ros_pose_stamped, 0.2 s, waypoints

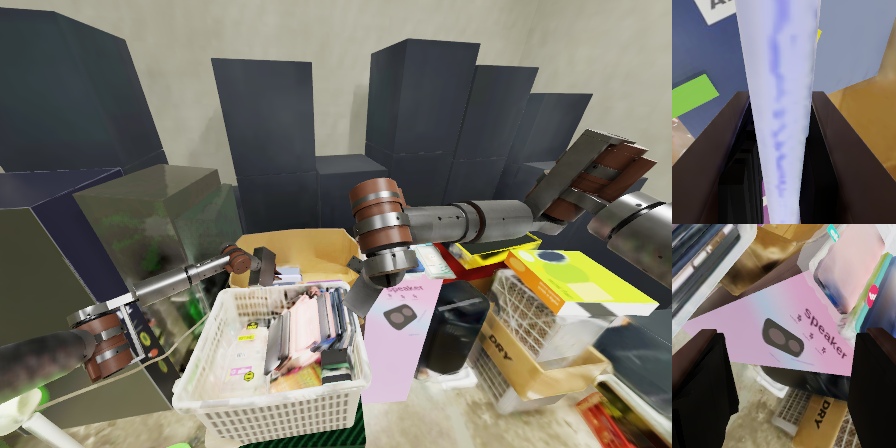R 536 -79 1061, 70 -7 -71, 55 -58 60, 35. L 860 235 772, 49 -33 -81, 86 3 51, 10. Base. Camera 147 -1 1416, 87 0 -49, 0 -100 0
right_pose: {position: {x: 0.5363, y: -0.0791, z: 1.0610}, orientation: {x: 0.828, y: 0.412, z: 0.323, w: 0.204}}
right_gripper: {position: 0.0346}
left_pose: {position: {x: 0.8599, y: 0.2346, z: 0.7722}, orientation: {x: 0.692, y: 0.652, z: 0.068, w: 0.302}}
left_gripper: {position: 0.0096}
base: {forward: 0.0000, left: 0.0000, turn_left: 0.000}

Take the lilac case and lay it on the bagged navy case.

right_pose: {position: {x: 0.5364, y: -0.0791, z: 1.0607}, orientation: {x: 0.828, y: 0.411, z: 0.322, w: 0.204}}
right_gripper: {position: 0.0335}
left_pose: {position: {x: 0.8600, y: 0.2352, z: 0.7685}, orientation: {x: 0.695, y: 0.650, z: 0.070, w: 0.300}}
left_gripper: {position: 0.0497}
base: {forward: 0.0000, left: 0.0000, turn_left: 0.001}
